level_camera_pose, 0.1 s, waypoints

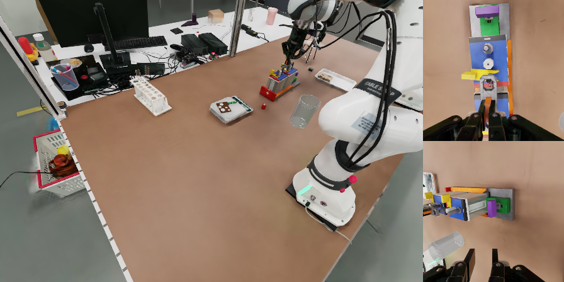R 653 442 1199, -32 78 -54, 61 61 51, 27. L 453 481 1028, 0 100 1, 67 1 -74, 8. Camera 672, 6 75 66, 100 -8 0
R663611550468578446561561551027 L613620507500600501567501426008

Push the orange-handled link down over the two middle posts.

R663610550468578447561560551027 L613622507500600501568500427000
